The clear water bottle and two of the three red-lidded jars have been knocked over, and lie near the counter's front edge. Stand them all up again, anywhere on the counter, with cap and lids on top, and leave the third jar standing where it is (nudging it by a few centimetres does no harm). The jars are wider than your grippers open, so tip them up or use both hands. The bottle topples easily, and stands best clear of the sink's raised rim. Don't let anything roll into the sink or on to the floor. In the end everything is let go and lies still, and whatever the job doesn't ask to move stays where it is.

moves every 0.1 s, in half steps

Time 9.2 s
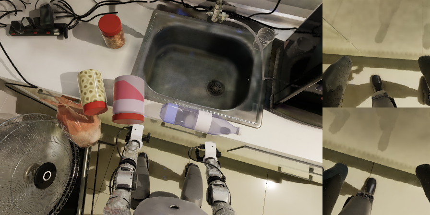C573 R556767276505582557600493501078e548688228 L474756298514576563598498482078e467681241

L474490498508504497500
L448480498514508495500
L432462503524508494500
L432452509528508494500
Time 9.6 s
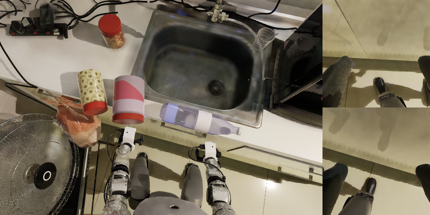C573 R556767276505582557600493501078e548688228 L465753295517571568598497478078e462684234

L432448507530508494500
L455462509522504496500
L458450505528498496500
L452434499536492497500
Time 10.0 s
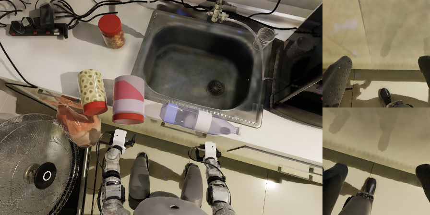C573 R556767276505582557600493501078e548688228 L456746295521560577597497476078e457684228

L444412498546486499500
L450402506550484500500
L456400507550482500500
L460402507548480503500
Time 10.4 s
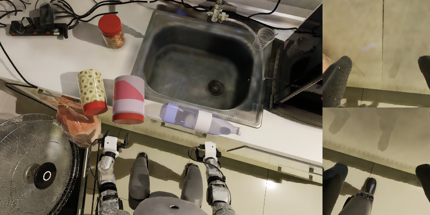C573 R556767276505582557600493501078e548688228 L449732295514537592599502485078e456686218

L458402507546476501500
L459402509544476501500
L457402521544474499500
L456404529542472499500
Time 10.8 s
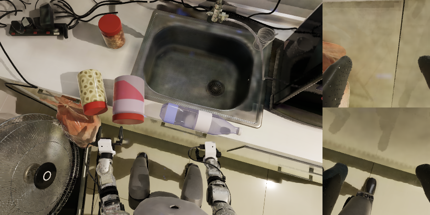C573 R556767276505582557600493501078e548688228 L444716298501512599600503499078e458686215

L455406549540470495500
L456404563538468493500
L467440542522478496500
L479480512508488499500
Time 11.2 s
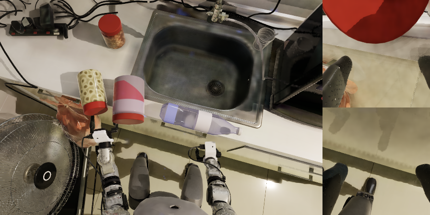C573 R556767276505582557600493501078e548688228 L439702308486493599599498514078e460686222

L488500497
L490498497
L492496499
L494494498
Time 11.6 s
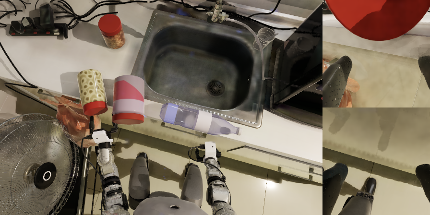C573 R556767276505582557600493501078e548688228 L438702307485493599599498515078e460686222

L494496498
L496496498
hold
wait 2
L498488504
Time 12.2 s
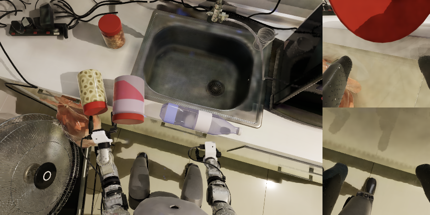C573 R556767276505582557600493501078e548688228 L437701307485492599599499515078e459686222

L497476510
L495468516
L497468518
L496474522
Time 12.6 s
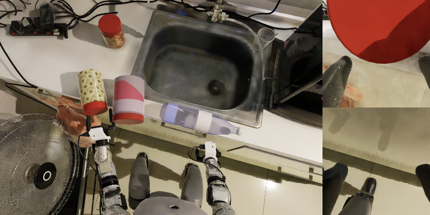C573 R556767276505582557600493501078e548688228 L436696310485492599599500515078e458686222

L496476526
L495474520
L497472510
L495464508500502498500
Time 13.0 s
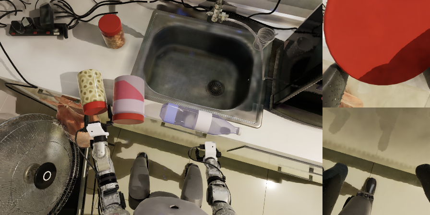C573 R556767276505582557600493501078e548688228 L435693312485493599599500515078e457686223

L491458509500506498500
L487444513502508498500
L485438515504510498500
L487436521502508498500
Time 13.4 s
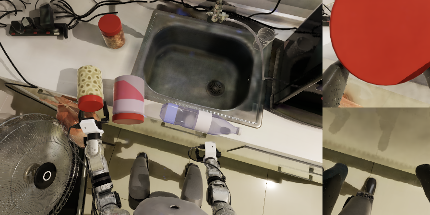C573 R556767276505582557600493501078e548688228 L433686314489496599599499511078e453684223

L490436527
L492438531500500498500
L492440533500496498500
L497444536500488498500
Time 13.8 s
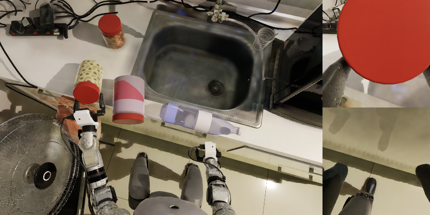C573 R556767276505582557600493501078e548688228 L432676320489497599599499511078e450682229

L499448540500482498500
L499452544498478500500
L495456548498478502500
L493464547498478502500
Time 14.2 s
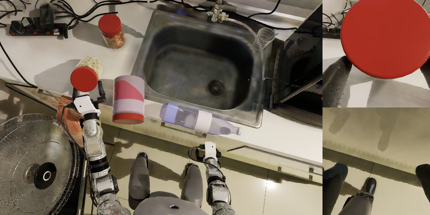C573 R556767276505582557600493501078e548688228 L432669328477499597597498523078e452679238

L489474541498480500500
L488482533496484500500
L493490521498490500500
L495494516
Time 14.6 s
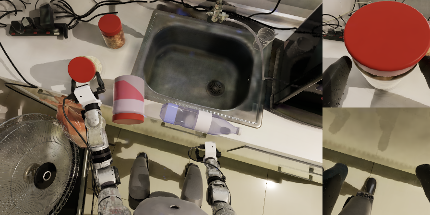C573 R556767276505582557600493501078e548688228 L430666333470499595595498530078e453675244

L493494517
L493494519
L493492519498498500500
L495488518
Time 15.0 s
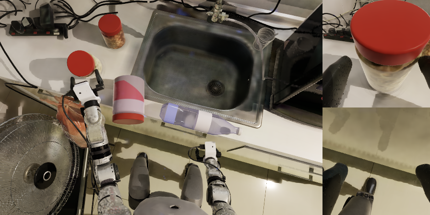C573 R556767276505582557600493501078e548688228 L429666335468501595595499532078e453674246

L495486518
L495488514
L497488510
L500488506
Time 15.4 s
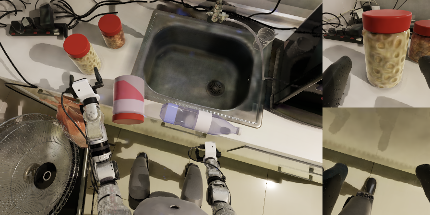C573 R556767276505582557600493501078e548688228 L428666337468502595595499532078e453672248

L502488504
L502486504
L502486504
L502490504
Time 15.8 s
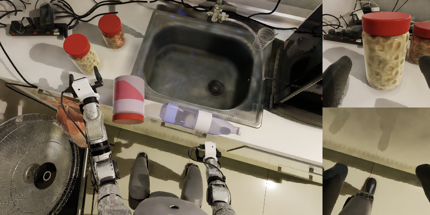C573 R556767276505582557600493501078e548688228 L428665338468501595595499532078e453672249

L500494502
hold
hold
hold
L492514476497494508500
